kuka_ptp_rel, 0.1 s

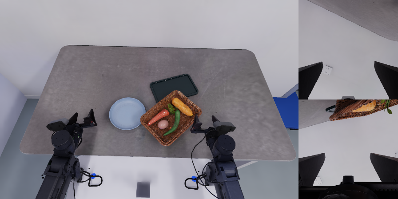R joints 5 2 0 -6 -2 14, 243 -274 143, 98 14 -16, -9 96 27, 88. L joints -8 1 0 -7 -2 -25, 243 284 146, 98 -7 -16, 0 91 -42, 88. Camera -112 -18 858, 53 0 -85, 3 -100 1

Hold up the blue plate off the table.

R: PTP_REL {A1 2.43, A2 0.82, A3 0.28, A4 0.14, A5 2.67, A6 0.99}
L: PTP_REL {A1 0.32, A2 1.22, A3 0.63, A4 -0.16, A5 0.68, A6 -0.07}
